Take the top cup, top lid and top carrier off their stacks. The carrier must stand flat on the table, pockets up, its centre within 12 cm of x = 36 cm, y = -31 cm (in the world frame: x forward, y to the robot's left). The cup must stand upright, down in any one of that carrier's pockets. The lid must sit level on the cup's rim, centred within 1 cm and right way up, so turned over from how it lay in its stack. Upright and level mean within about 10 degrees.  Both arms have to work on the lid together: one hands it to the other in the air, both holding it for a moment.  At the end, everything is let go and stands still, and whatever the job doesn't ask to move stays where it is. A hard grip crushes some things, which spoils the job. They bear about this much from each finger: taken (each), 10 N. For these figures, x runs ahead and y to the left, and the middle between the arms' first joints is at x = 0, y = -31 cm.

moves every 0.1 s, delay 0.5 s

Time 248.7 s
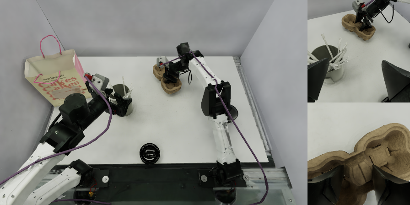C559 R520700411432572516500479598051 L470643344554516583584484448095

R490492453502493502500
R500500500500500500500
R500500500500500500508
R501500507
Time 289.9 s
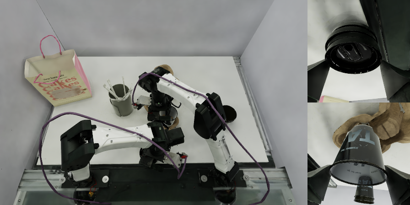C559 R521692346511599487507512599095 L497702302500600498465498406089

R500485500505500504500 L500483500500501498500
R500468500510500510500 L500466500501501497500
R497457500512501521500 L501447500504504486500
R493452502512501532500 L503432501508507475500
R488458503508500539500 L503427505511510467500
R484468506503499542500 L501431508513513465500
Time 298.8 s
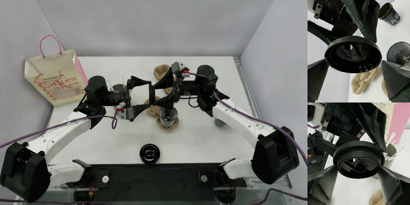C559 R501644344400503499499502600074 L499645346600505506500580440094

R522529493498499467500 L461513493490478501500
R525545494495501460500 L473519500489484501500
R527559494492501454500 L480522505488488501500
R528565491490501451500 L488518505491492501500
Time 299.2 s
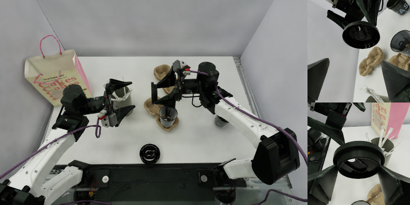C559 R504644346400509501501502600074 L481638339597502523511584447094

R528562488491501450500 L492514504493495500500
R528557488492501450500 L496511503495496500500
R528553489494501450500 L496509503497497500500
R526550491494502451500 L496508503497497500500
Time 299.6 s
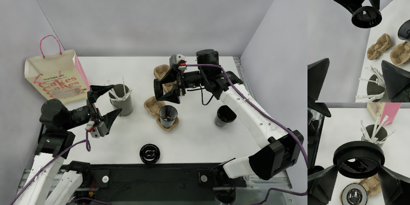C559 R509643348406533504503496600074 L469635334591501541521585451094

R525548493495502451500 L497508503497498500500
R523546494495503451500 L497507503497498500500
R521542495496503452500 L498504503
R520534494496504459500 L499502502
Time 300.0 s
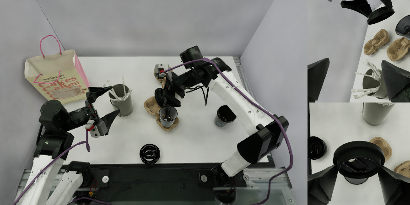C559 R513656348429570503504500600074 L467637334590503544522583448094

R520527493497505466500
R520516493497505475500
R517509494498504482500
R513505494497503488500
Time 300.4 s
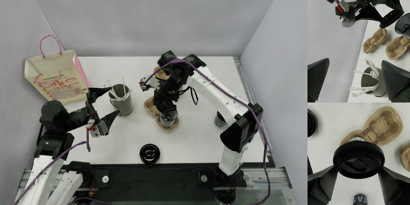C559 R515668347466594501503500600073 L467639335589504545523582447094

R510505493497502492500
R508505492496501494500
R507505492496501495500
R506506492496501495500
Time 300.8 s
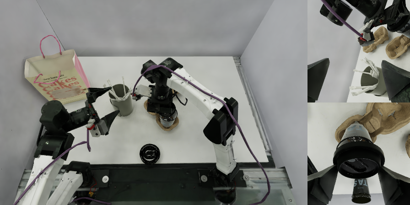C559 R517676347494600501505499600073 L467639335589504546523581447094

R506506492496501495500
R505506493496500496500
R503505494497500497500
R502504496498500498500
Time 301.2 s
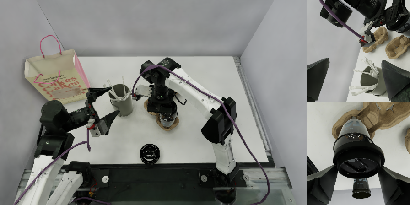C559 R518675348499600503506497600073 L467639335589505546524581447094

R502503498
R501502498
R501503499
R501502499
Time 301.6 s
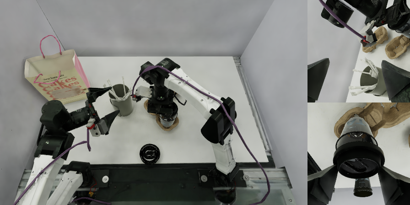C559 R519676347501600501507499600073 L467639335589505546524581446094

R501502500
hold
hold
hold
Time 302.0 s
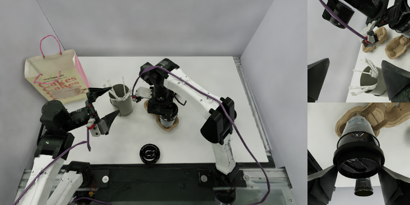C559 R519676346502600500507500600073 L467639335589505546524581446094

hold
R500504501
R499508501
R499510502
R497507504
R496505505502500503500
R496505505502500503500
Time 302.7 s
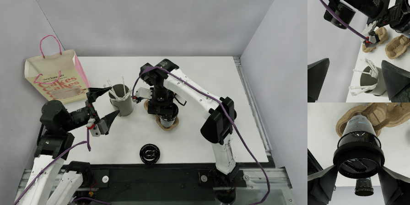C559 R519677346503600499507501600073 L467639335589505546524581446094

R497503504502500503500
R497501504503500503500
R497500505503500503500
R497499504503500503500
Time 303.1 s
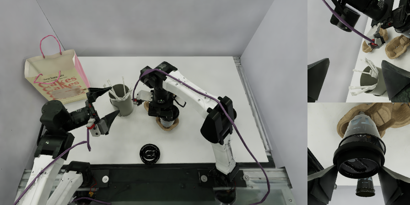C559 R520680345505600496507503600073 L467639335589505546524581446094

R496498503502500504500
R496498503502500504500
R495497502502500504500
R495497502501500505500
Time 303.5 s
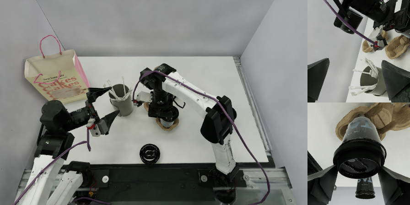C559 R521683345506600496507503600073 L467639335589505546524581446094

R495496502501500505500
R495496502501500505500
R494496501501500505500
R494496501501500504500
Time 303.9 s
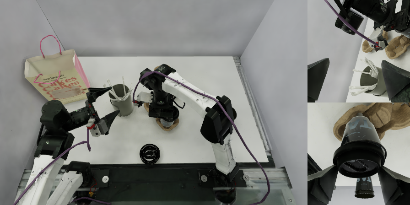C559 R521683345507600497507502600073 L467639335589505546524581446094

R494496501501500504500
R496497500501500503500
R498497500
R500497500
R503497500
R504497500
R504497499
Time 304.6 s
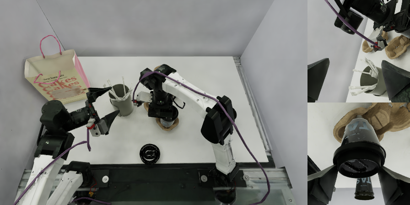C559 R520684346505600498507502600073 L467639335589505546524581446094

R504497499
R504498500
R504498500
R503499501
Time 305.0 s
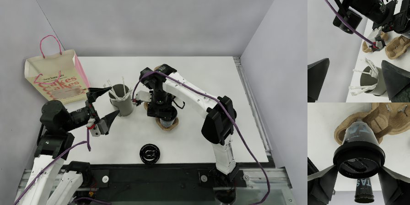C559 R518683346502600498507502600073 L467639335589505546524581446094

R502500500
R502500500
hold
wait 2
R500500500
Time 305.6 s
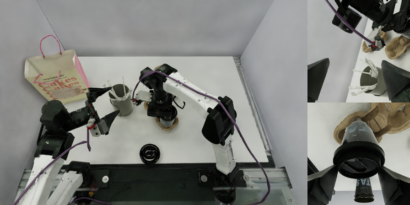C559 R519683346502600499507501600073 L467639335589505546524581446094

R500500502
R500500502
R500500503
R499500503
R498500503
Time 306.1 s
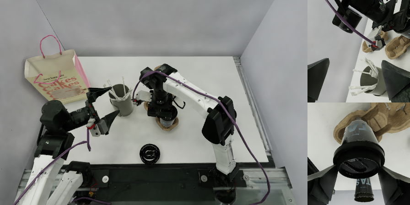C559 R519683346502600499507501600073 L467639335589505546524581446094

R498500504
R498500504
R498500504
R498501504
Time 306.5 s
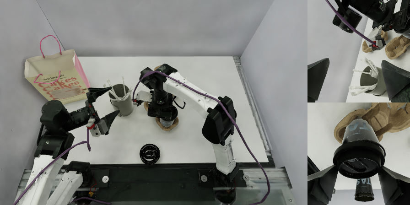C559 R519683346503600499507501600073 L467639335589505546524581446094

R499502503
R500503502
R501504501
R501505501
R500505500
R500504500
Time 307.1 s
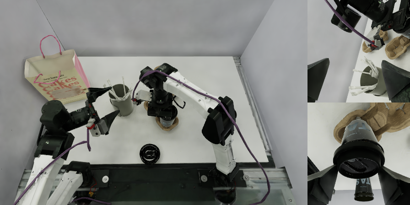C559 R519682346502600500507500600073 L467639335589505546524581446094

R500503500
hold
hold
hold
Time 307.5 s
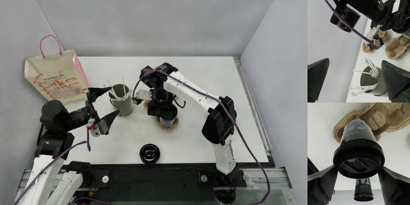C559 R519682347502600500507500600073 L467639335589505546524581446094

hold
R501500500
hold
hold
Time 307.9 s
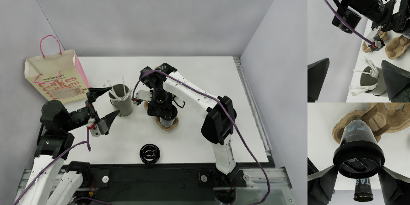C559 R519683347502600499507501600073 L467639335589505546524581446094

hold
hold
R501500500500500501522
R501500500500500501522
R500500500500500501517
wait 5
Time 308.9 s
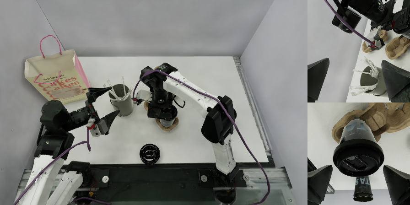C559 R519683347503600499507501600094 L467639335589505546524581446094

R499498500
R500485500
R501471499501500503500
R506458500504500509500
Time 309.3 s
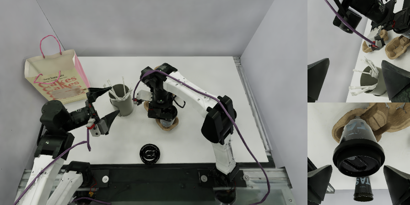C559 R520683347503600498507502600095 L467639335589505546524581446094

R512450499505499515500
R517454497504499517500
R516458495503499517500
R509472494501498513500
R502487494498497509500
R498498495497497505500
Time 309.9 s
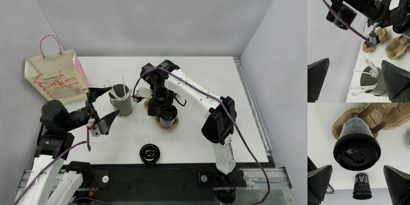C559 R520678348499600501507499600095 L467639335589505546524581446094

R497502496497498503500
R498501496498499502500
R497499497
R497498498
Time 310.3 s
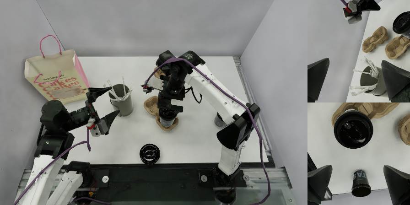C559 R526664348484598508508494599095 L467639335589505546524581446094

R497498498
R497498498
R498498499
R499498500
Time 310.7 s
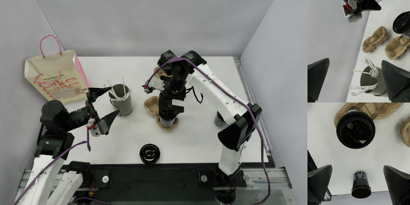C559 R526664347483598505507496600095 L467639335589505546524581446094

hold
hold
hold
hold
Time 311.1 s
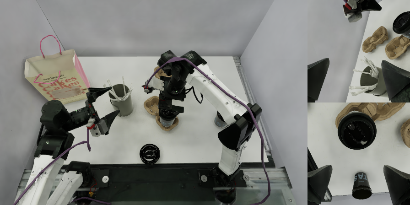C559 R525664346482598505506497600095 L467639335589505546524581446094

hold
hold
hold
hold
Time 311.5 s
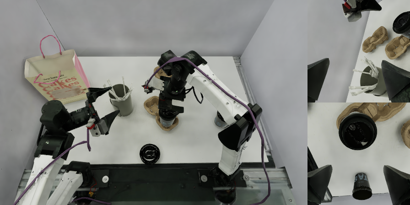C559 R525664346481598504506497600095 L467639335589505546524581446094

hold
hold
hold
hold
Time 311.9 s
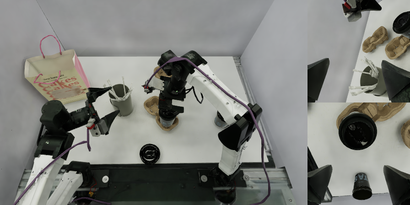C559 R525664346481598504506497600095 L467639335589505546524581446094

hold
hold
hold
hold
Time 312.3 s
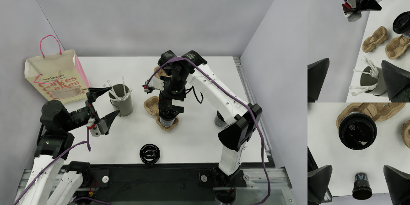C559 R525664346481598504506497600095 L467639335589505546524581446094

done
